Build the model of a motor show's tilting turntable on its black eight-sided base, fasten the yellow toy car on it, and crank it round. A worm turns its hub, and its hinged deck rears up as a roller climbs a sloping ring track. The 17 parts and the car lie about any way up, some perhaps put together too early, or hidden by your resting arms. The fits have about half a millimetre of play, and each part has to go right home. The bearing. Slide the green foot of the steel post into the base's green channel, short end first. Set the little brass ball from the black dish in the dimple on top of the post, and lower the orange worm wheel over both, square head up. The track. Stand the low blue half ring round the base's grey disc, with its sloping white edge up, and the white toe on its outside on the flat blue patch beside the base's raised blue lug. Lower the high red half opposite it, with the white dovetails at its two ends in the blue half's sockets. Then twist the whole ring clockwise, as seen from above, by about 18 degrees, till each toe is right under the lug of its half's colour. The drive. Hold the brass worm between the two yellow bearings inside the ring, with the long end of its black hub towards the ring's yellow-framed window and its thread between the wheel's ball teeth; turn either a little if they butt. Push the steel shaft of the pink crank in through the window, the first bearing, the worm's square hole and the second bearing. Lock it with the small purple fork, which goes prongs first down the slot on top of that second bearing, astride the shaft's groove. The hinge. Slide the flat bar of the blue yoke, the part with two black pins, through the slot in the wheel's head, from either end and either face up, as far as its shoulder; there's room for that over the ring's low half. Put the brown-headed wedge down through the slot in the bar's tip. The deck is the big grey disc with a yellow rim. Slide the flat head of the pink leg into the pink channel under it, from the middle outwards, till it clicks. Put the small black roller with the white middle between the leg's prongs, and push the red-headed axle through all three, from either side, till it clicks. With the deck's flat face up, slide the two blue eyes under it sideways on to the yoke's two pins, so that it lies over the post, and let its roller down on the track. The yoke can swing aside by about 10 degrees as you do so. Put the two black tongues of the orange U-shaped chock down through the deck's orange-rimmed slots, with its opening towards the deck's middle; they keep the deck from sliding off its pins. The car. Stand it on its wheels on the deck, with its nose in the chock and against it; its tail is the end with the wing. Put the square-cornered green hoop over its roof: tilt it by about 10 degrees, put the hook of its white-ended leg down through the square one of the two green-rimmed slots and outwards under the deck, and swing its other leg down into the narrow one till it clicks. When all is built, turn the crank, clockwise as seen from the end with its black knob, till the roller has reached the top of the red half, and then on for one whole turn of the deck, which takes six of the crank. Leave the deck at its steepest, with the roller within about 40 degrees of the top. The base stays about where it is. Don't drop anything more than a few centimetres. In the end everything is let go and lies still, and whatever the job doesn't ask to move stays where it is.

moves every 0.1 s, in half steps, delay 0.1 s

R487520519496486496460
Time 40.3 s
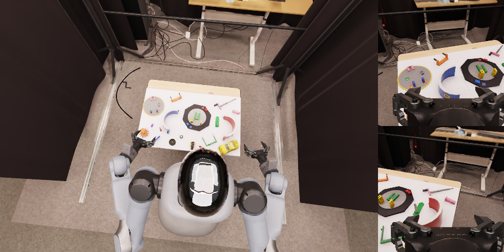C572 R601782318489558581599497516103e584738172 L442785335533559574592498461104e436750191

R474538538494472492460
R480532533494476494460
R480534533494478494460e593494545
R474544542492472492464e612490562
R480534533494476494476
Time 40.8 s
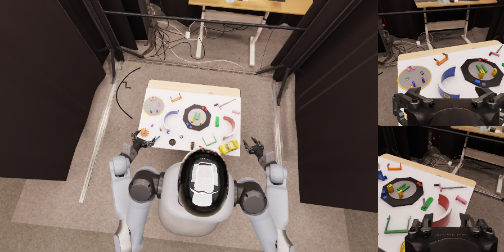C572 R596789326477563574593493535044e602739180 L442785335533559574592498461104e436750191

R482534533494476494490
R474544540492470492500
R482532533496478494500
R484534533494478494500e572480572
R474544540492470492500e586474597
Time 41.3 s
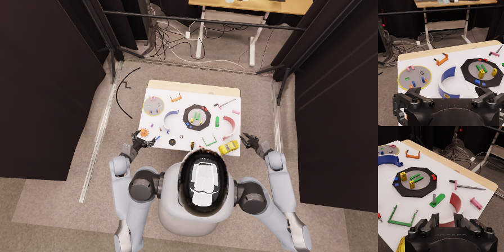C572 R589798335464568564583492555027e621738197 L442785335533559574592498461104e436750191

R488530537495478490500
R484534533494478492500
R472544540492470492500
R488530539496478494500
R488532539494478494500
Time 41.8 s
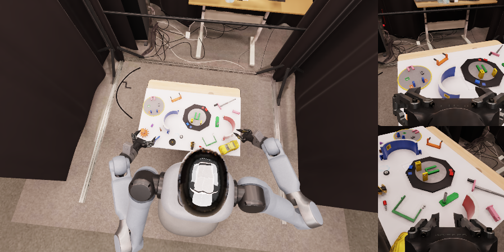C572 R583807344455574550567491574027e635736219 L442785335533559574592498461104e436750191

R476542541492470492500e512520599
R486528541496478492500e507516578
R488530539496478492500
R474542542494472492500
R480530539496480494500
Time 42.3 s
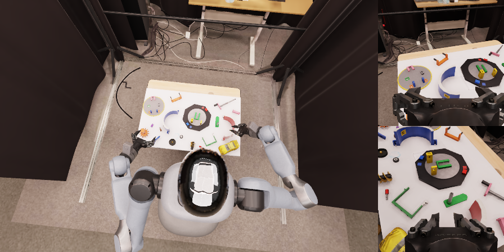C572 R577816351450580534547492588027e636741239 L442785335533559574592498461104e436750191

R484530541494478494500
R478540543492470492500
R480528541496480494500
R486528537496482494500
R486534533494478494500
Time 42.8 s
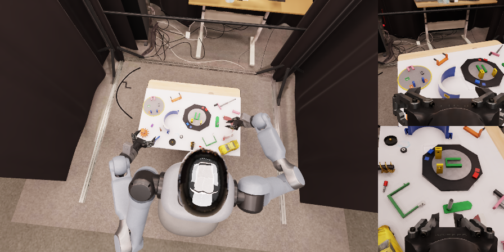C572 R572825361449584519528495596027e630748259 L442785335533559574592498461104e436750191

R480530537494478494500
R495520524496488496500
R495518514498494498500
R494522508498496498500
R486520507498494498500
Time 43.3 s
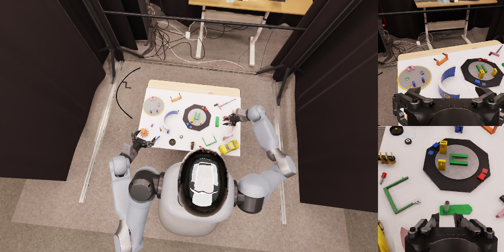C572 R568831366450586509515498599027e624750272 L442785335533559574592498461104e436750191

R490516507e495494520
R494514506e499492518
R498512506500498498500
R496510506
R492508506500496500500
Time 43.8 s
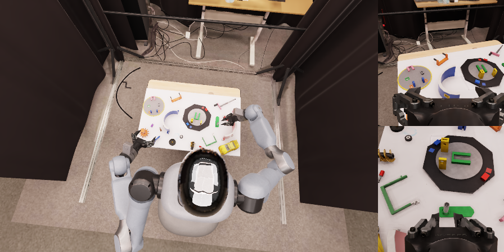C572 R566835367451587507512499599027e622750276 L442785335533559574592498461104e436750191

R494510504
R498506504
R500504502
Re502492508
Re502492508
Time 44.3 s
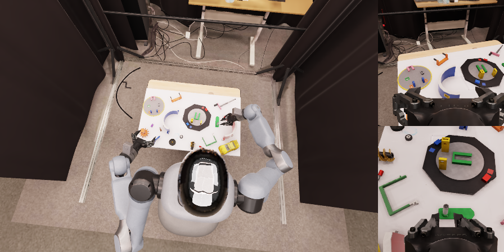C572 R565836368450587506511499599027e621751278 L442785335533559574592498461104e436750191

hold
hold
hold
R494516502
R488530501498498500500
R484532497
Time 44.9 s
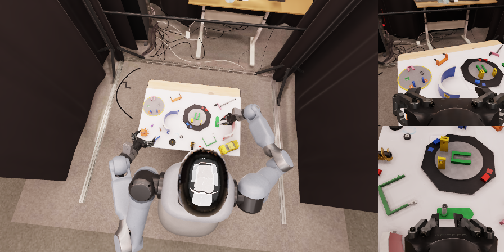C572 R564838369450587506510499599027e621750279 L442785335533559574592498461104e436750191

R488526499
R492520502
R490518501
R492516498
R492514498
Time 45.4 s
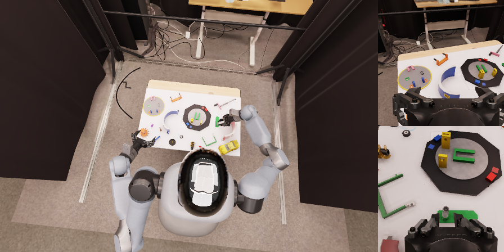C572 R561843369450587505510500600027e618752281 L442785335533559574592498461104e436750191

R496510498
R494510496
R494512498
R492514496
R496510496
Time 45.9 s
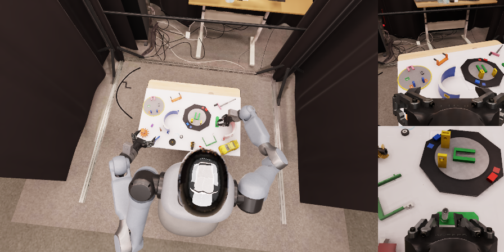C572 R560845369450587505510500600027e616753281 L442785335533559574592498461104e436750191

R500506496
R500504498500500498473
R498504498500500498473
R496502496500500500483
R496500496500500500490
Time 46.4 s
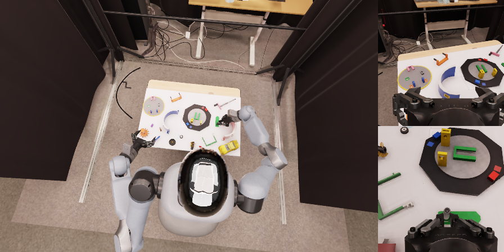C572 R560846369451587505510499600012e616753281 L442785335533559574592498461104e436750191

R498500498500500500490
R500500498500500500490
hold
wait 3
R498478502 L512518499494512508460
R498454504 L524534499491524519460
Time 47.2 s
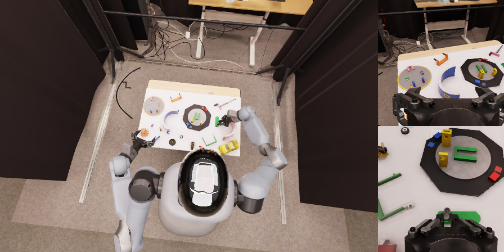C572 R560846368451587505510500600012e616753281 L442786335533560573591499460100e434749192

R475454525500502500490 L526536500489526519460e407476527
R451468547502504500490 L524532501491522515460e414476529
R437482550502504502490 L520532497491520515460
R445490547500506500490 L520532495491518515469
R451490549500506498490 L518530499493518514484
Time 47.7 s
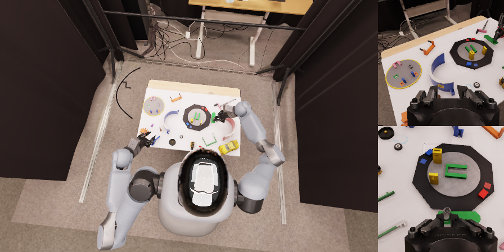C572 R551839376451587507513500599012e612753286 L448794334536570561581508442033e415745199

R445488551500506500490 L520528501493520512494
R445488551500506500490 L518528501491520513500e433484550
R447490551500506500490 L518528501491520515500e433482554
R447490549500506500490 L518528501493520514500
R447490549500506498490 L520528501493520514500
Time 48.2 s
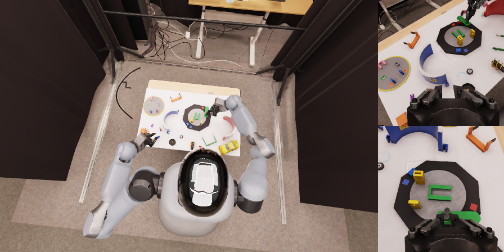C572 R537837387452587509518500598012e601753297 L452801334537579549569512428023e399740212

R447490551500506498490 L518530501493518514500e367378618
R445490551500506500490 L516534495489518517500e374366636
R464518538 L517544487487526521500
R477546525500504500490 L522546493487528521500
R497540510 L522542501489528523500e463410686
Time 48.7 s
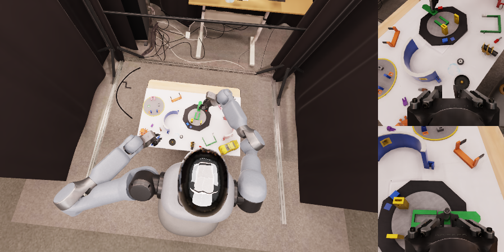C572 R524837398452587511522499598012e588751306 L458809333534587536552514416023e376719240

R502514502 L518542505489530525500e489446651
R502498504 L516544503491534519500e505476624
R500496504 L507532510495524516500e508472606
R500496504 L493522512497516516500e508458596
R500496504 L485512513497508518500e509442592
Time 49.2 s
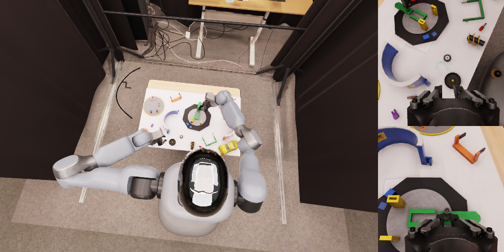C572 R524841399452587511523500597012e585751307 L465817332531592524535513407023e373710268

R500496504 L493522512493516524500e533416650
Re508488508 L499536512490526531500e564398703
Re510488507 L501548514488536539500e594392737
R504500500 L481556521487542549500e625378753
L460560530489546555500e652374746
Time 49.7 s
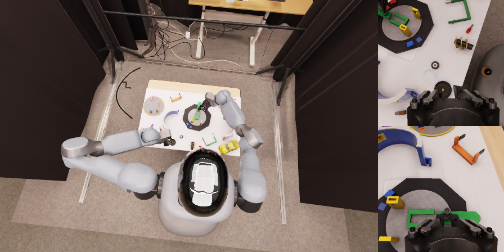C572 R524841399452587511523500597012e586750308 L476822329530594513523506403023e381705290

L448556543493544554500e666386711
L463540548498536542500e647426644
L492524527497520520500
L500522504496508508500
L500524504498504506500e548492531
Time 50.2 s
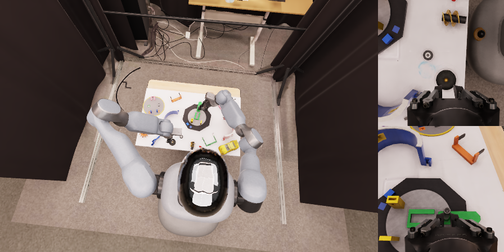C572 R524841399452587511523500597012e586750308 L473832333504600502493502400023e409690327

L502524498e554486533
L500516506500504502500
Re506490506 L496512506
Re506490506 L500512502500502502500e541486520
R504500504 L502514498498504504500e554482525
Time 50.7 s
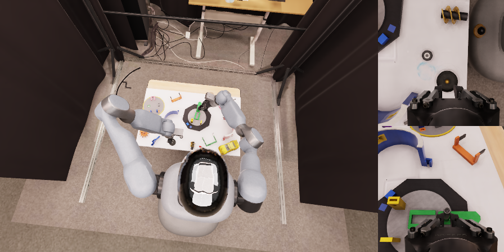C572 R524841398452587511523500597012e587749308 L473837333502600501491501400023e417689332

R500498504 L500510506
R500498502 L498510508
L498506500e529490510
L500504496e527488510
L498498504
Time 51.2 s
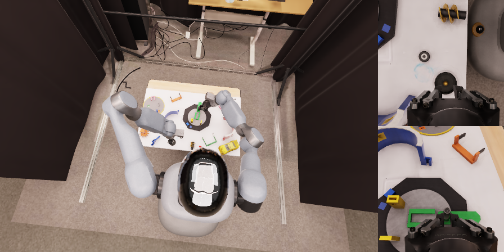C572 R524841399452587511523500597012e587749308 L473839333500600500490500401022e425687336

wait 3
R500506498500500498490
R500514496500500496490
R498512496500500496514
R498508496500500498510
R502506496500500500508
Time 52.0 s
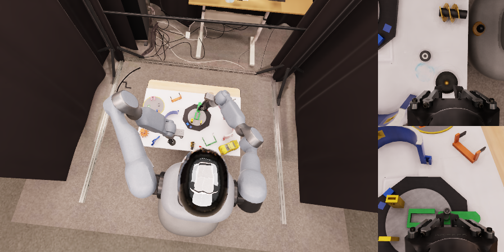C572 R524842399454588511523499597016e587749309 L473839333500600500489500401022e426686337

R502506496
R502506496
R502504496
R502504496
R522504493
R541504490
R537508522512502495500
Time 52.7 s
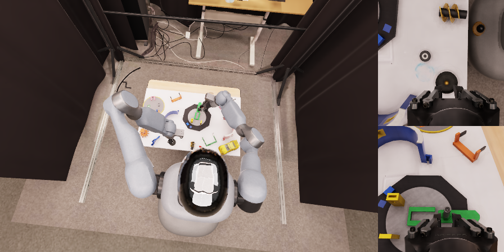C572 R526842398454588512523499597021e588749308 L473839333500600500489500401022e426686337

R517508557524500493500
R501506554524498495500
R509506552520500495500
R513508547520502495500
R506508542518500495500
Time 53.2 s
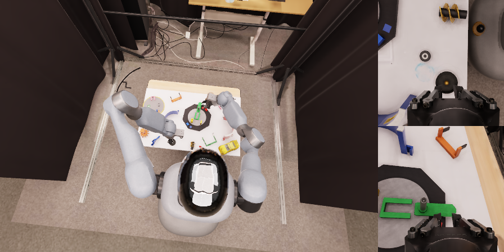C572 R531843411458586528523480595021e588749308 L473839333500600500489500401022e426686337

R504508532514500495500
R505508522508500496500
R501510516506500498500
R499514514
R496518508502500498500
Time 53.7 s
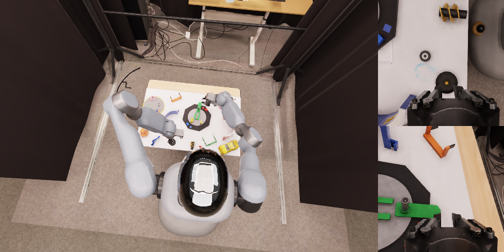C572 R531844418460584536522470593021e585749309 L473839333500600500489500401022e426686337

R500514508
R500512506504500498500
R500512508
R496514504e490492509
R498512502e494492508
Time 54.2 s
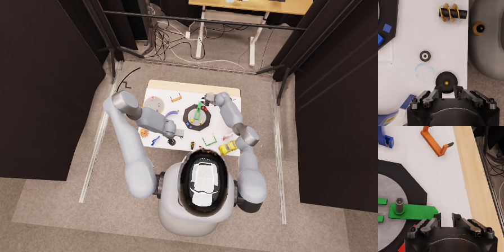C572 R530846420460583539522468592021e581749311 L473839333500600500489500401022e426686337

R506506504
R504504500
hold
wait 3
R500502494
R497500488
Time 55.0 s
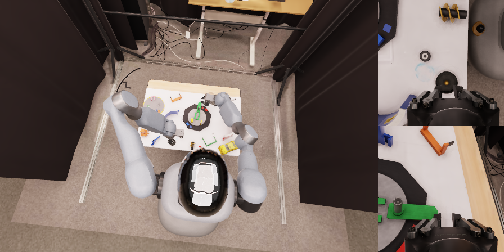C572 R530847420461584539522468592021e580748312 L473839333500600500489500401022e426686337

R497502488
R495502488
R495502488
R497504486
R497504486
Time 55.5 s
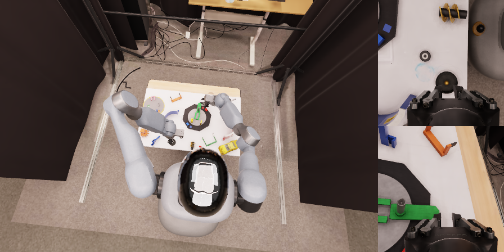C572 R529847418461584539522468592021e583749310 L473839333500600500489500401022e426686337

R497504486
R495506482
R495506482
R497504482
R497502484
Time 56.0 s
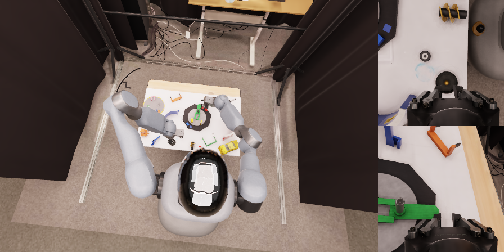C572 R529847415461584539522468592021e586750308 L473839333500600500489500401022e426686337

R497502490
R495504488e514496499
R495504486e516496497
R495504482
R495502488
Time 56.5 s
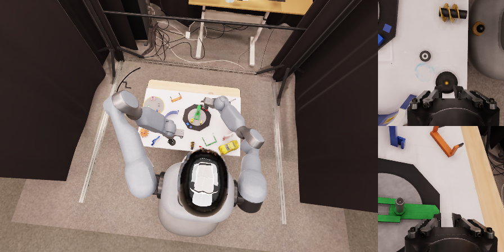C572 R528847413461584539522467592021e589750306 L473839333500600500489500401022e426686337

R497504486
R497504484
R497504484
R495504488
R497502490
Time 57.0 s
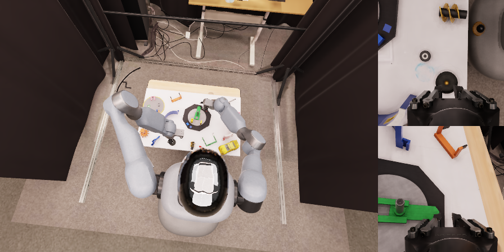C572 R528847411461584539522468592021e591751305 L473839333500600500489500401022e426686337

R497502486
R497504484
R497504488
R497504488
R497502486
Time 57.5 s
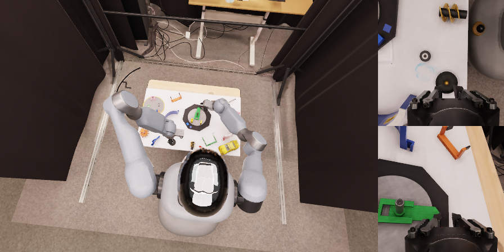C572 R527847409461584539522468592021e593752303 L473839333500600500489500401022e426686337

R497504484
R497504490
R497504490
R497502488
R497502486e514496497
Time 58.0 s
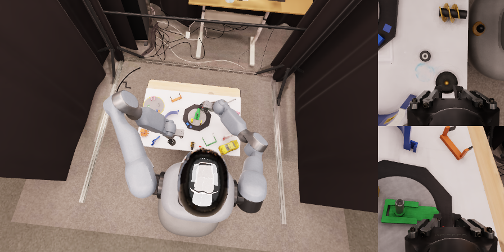C572 R526847406461584539522468592021e594752302 L473839333500600500489500401022e426686337

R497502486e512496497
R497504488
R495504490
R498506492
R498506492
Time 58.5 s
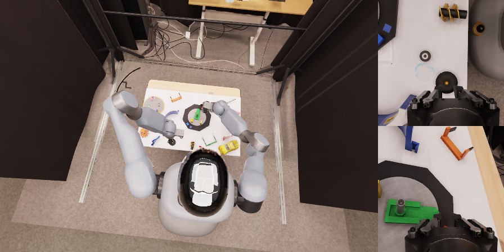C572 R527847406461583539522467592021e596752302 L473839333500600500489500401022e427686337

R498508492
R498508492
R498506492
R498506492
R498506492
R498506492
R498506492
R498506492
R498506492
R498506492 L498518500
R498506492 L496532502
R498506492 L492534500500502502500e537512514
R498506494 L494528502e545504515
R498506494 L496522502
R498506492 L496520504
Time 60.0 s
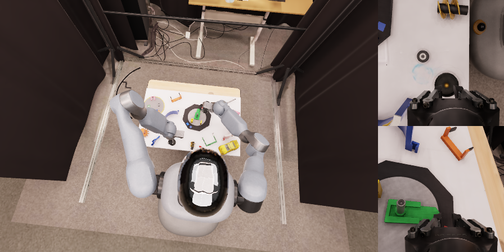C572 R526847406461583539522467592020e596752302 L473845333500600501488501401022e433688339

R498506492 L496518498
R498506492 L498514500e531500508
R498506492 L498510500e535494510
R498506494 L498508502
R498506494 L496510506
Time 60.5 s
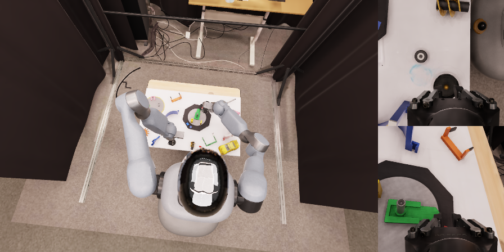C572 R526847406461583539522467592020e596752302 L473848333500600500488500401022e438690340

R498506492 L498512502
R498506492 L498510498
R498506492 L500504498e512500503
R498506492 L500502498500500500477e512496503
R498506494 L498500502500500500477
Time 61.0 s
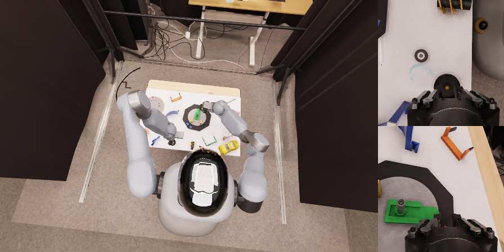C572 R526847406461583539522467592020e596752302 L473850333500600500489500401018e439690341

R498506492 L498500502500500500486
R498506492 L500500502500500500491
R498506492 L500500502500500500491
R498506492 L498500502500500500491
R498506492
R498506494
R498506494
R498504492
R498504492
R498506492
R498506494
R498506494
R500478502 L502476502
R503452512 L502454504
R512444501502496496500 L521456523500508500491
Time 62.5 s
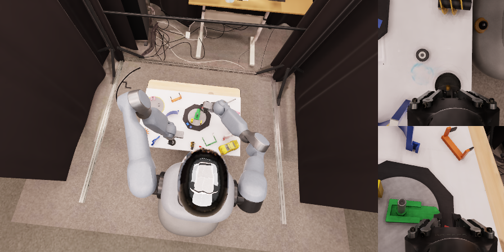C572 R527845405461584538522468592020e597751302 L472847334499600501488501401010e440688341

R524446495505492490500 L540470538500514500491
R529454484503490488500 L551476551502514500491
R529462476501486486500 L549478555502514500491
R536470470501484484500 L549480555500516500491
R542476468503484482500 L551480557502514500491
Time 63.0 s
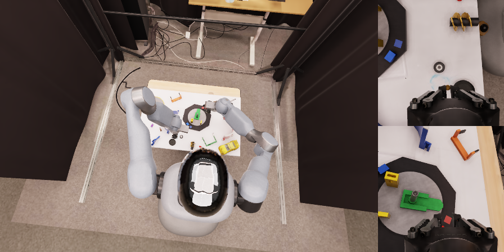C572 R533837398466588533510468594020e606745301 L482840343499600500477499403010e446681341

R540476468503484482500 L552480559502514500491e514500501
R538476466501484482500 L551480557502516498491e508506502
R538476466501484482500 L551482555502512498491
R540476468503484482510 L549482551500514500491
R540476466503482482510e531480484 L555480555500516500491e518512503
